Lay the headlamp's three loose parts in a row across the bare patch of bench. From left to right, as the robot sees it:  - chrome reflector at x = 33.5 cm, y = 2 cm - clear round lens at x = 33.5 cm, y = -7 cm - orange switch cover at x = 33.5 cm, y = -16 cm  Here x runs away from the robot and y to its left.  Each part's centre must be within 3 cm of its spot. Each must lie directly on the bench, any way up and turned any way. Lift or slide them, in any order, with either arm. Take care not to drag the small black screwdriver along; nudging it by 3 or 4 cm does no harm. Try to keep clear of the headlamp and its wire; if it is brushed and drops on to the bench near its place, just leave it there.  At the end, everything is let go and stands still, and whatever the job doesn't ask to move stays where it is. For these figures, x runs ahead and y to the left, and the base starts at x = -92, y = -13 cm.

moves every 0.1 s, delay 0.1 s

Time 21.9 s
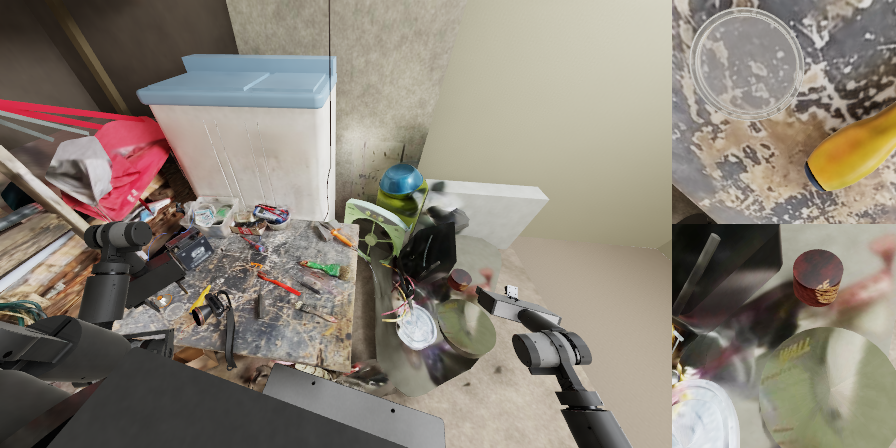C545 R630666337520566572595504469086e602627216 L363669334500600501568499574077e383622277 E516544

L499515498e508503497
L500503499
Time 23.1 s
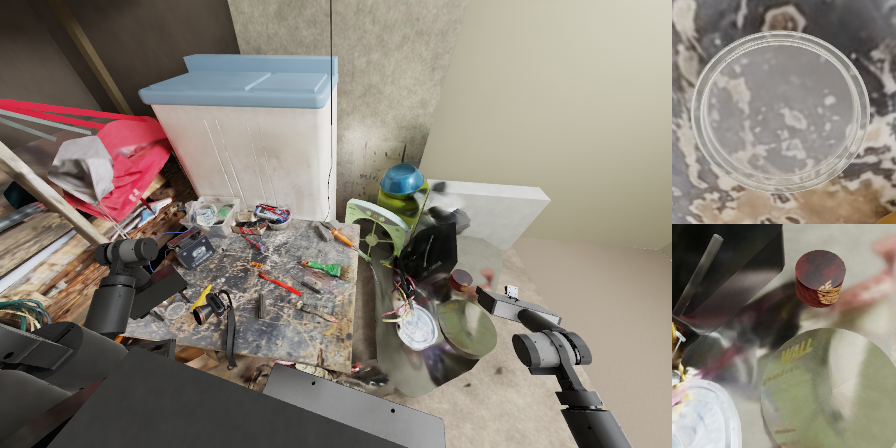C545 R630666337520566572595504469086e602627216 L361681333500600501566499575077e385624272 E516544

L500502500
L500501500500500500472
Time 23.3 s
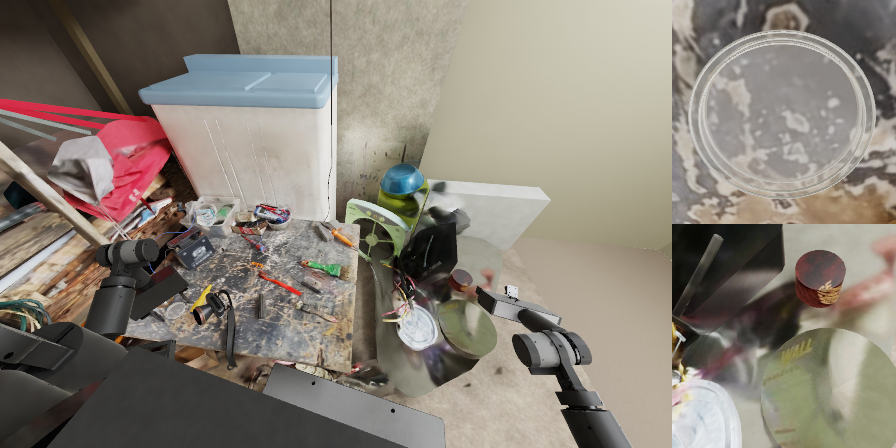C545 R630666337520566572595504469086e602627216 L361682333500600501566499575077e385624272 E516544

L500500500500500500472
L500500500500500500490
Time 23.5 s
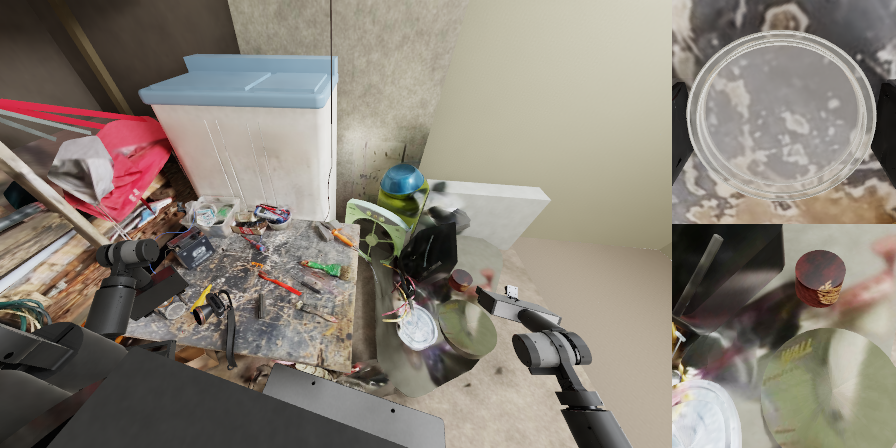C545 R630666337520566572595504469086e602627216 L361682333500600501566499575058e385624272 E516544

L500500500500500500493
L500500500500500500493
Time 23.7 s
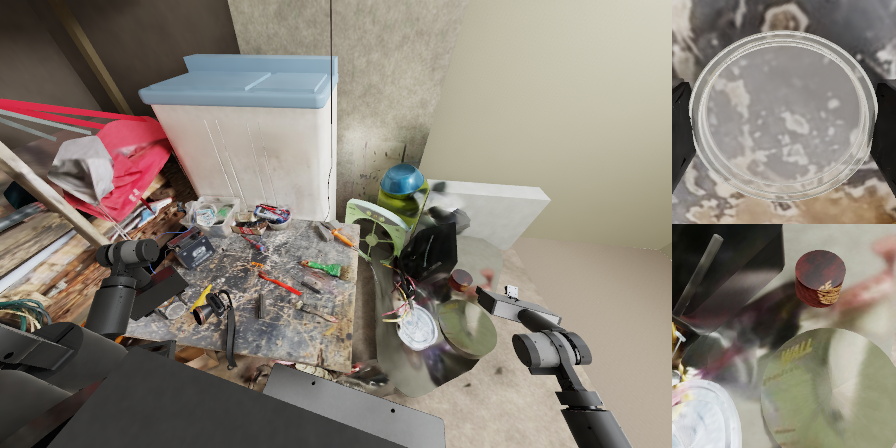C545 R630666337520566572595504469086e602627216 L361682333500600501566499575056e385624272 E516544

L500500500500500500493
L500491500
L500482500
L500479500
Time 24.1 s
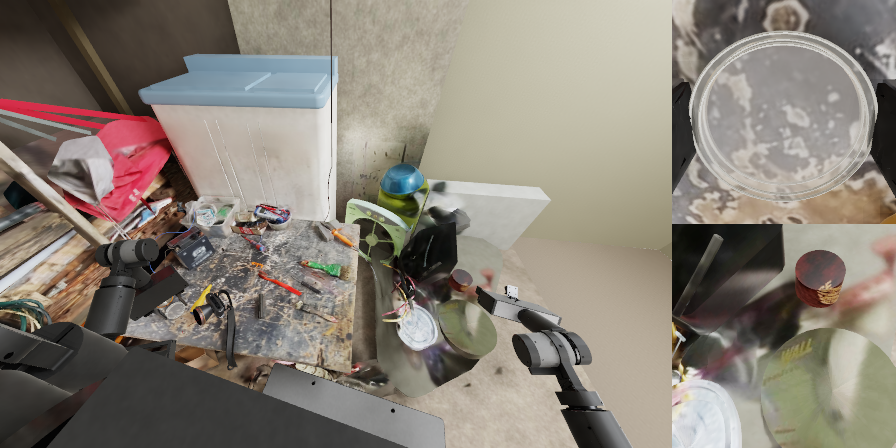C545 R630666337520566572595504469086e602627216 L361680332500600501567500575056e385624272 E516544

L500480500
L500488501
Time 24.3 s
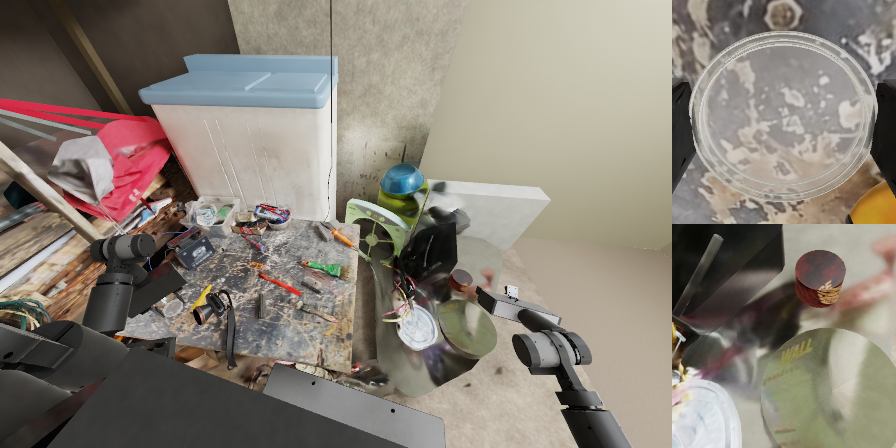C545 R630666337520566572595504469086e602627216 L361676332500600501567500574056e385624274 E516544

L500497501
hold
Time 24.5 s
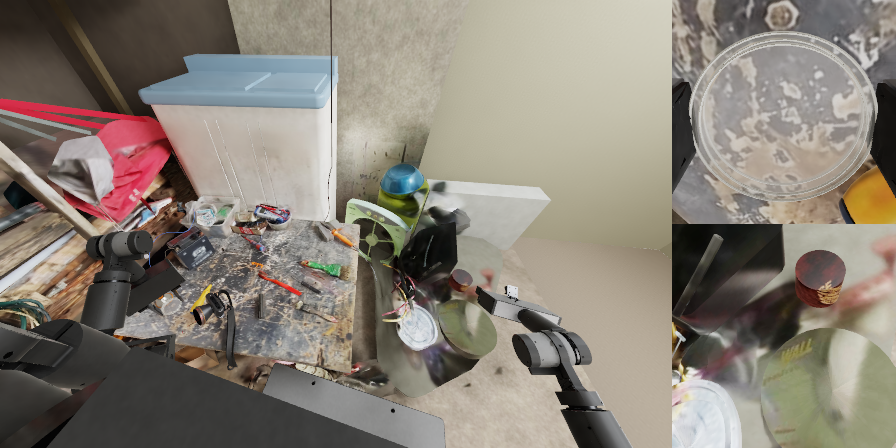C545 R630666337520566572595504469086e602627216 L361674333499600501567500574056e385623274 E516544

hold
L506494507500499500490
L512489514500498500490
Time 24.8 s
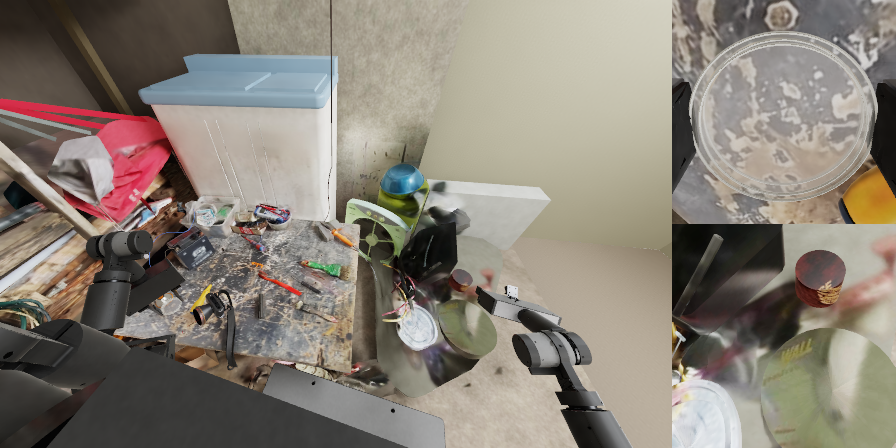C545 R630666337520566572595504469086e602627216 L361673333500600501567499575056e385623275 E516544

L523484525500496499490
L532480534500495499490
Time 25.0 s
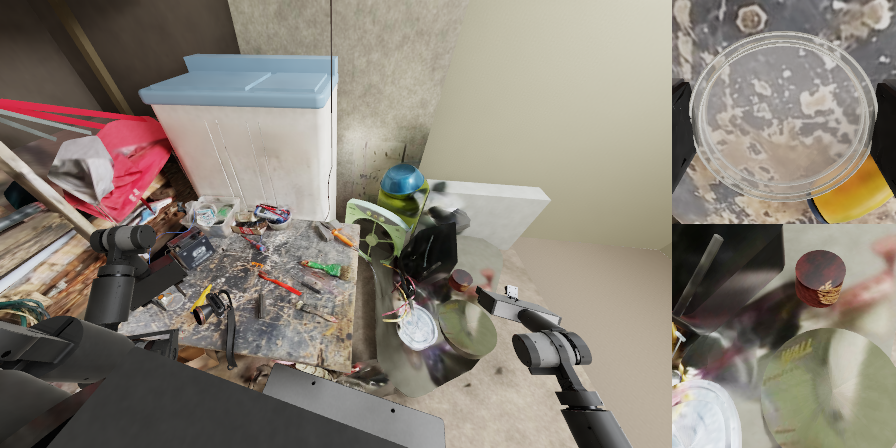C545 R630666337520566572595504469086e602627216 L364670337500600501565499576056e386622279 E516544

L537486541500496500490
L539494543500495500490
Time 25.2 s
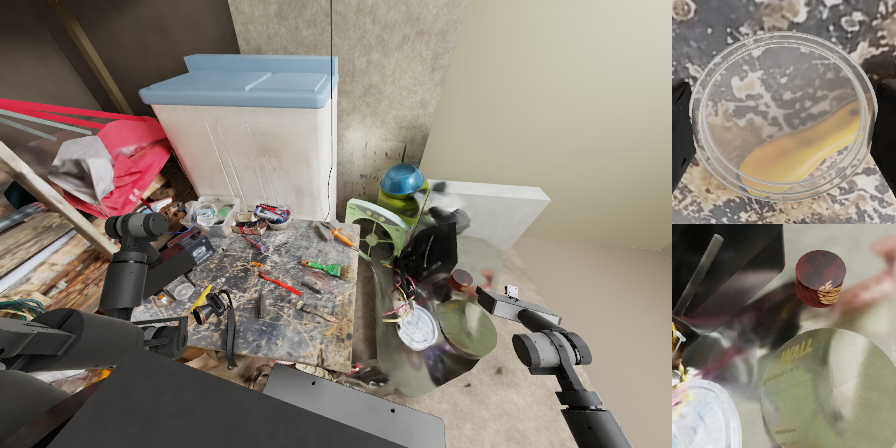C545 R630666337520566572595504469086e602627216 L372667344500600501562499579056e389620287 E516544

L539502544501495500490
L539508544501495500490
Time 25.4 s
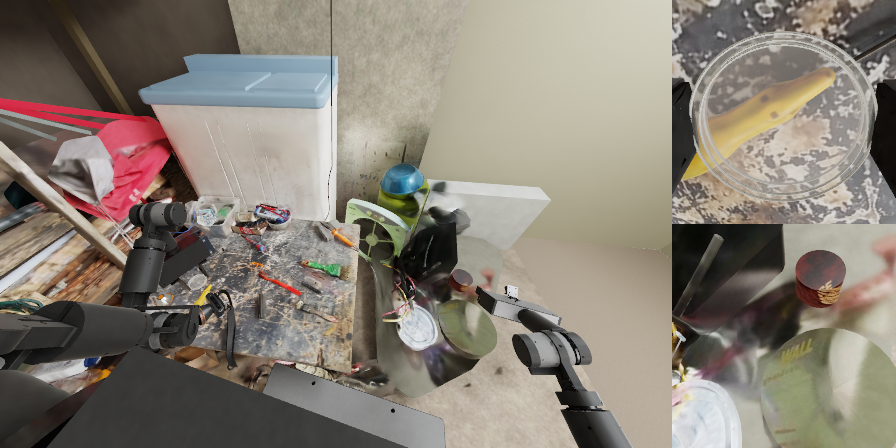C545 R630666337520566572595504469086e602627216 L380667353500600500558500581056e394618294 E516544

L537515540500495500490
L535519538500496500490
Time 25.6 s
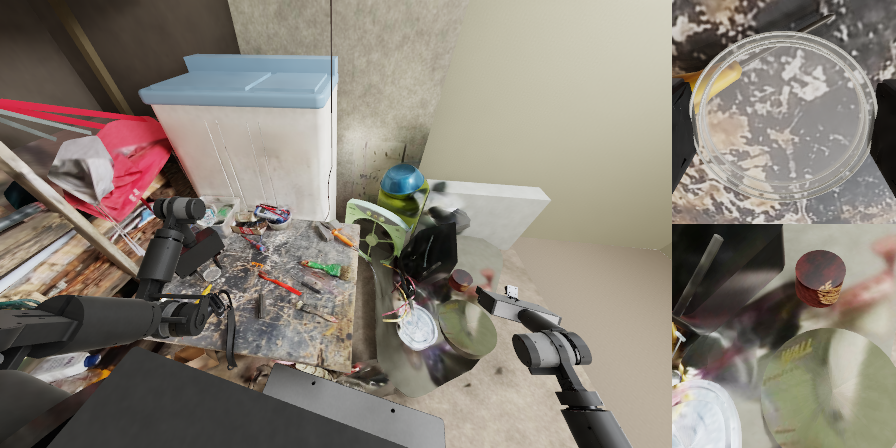C545 R630666337520566572595504469086e602627216 L388669362500600500555500584056e398615299 E516544

L524520526
L513520515500499500490
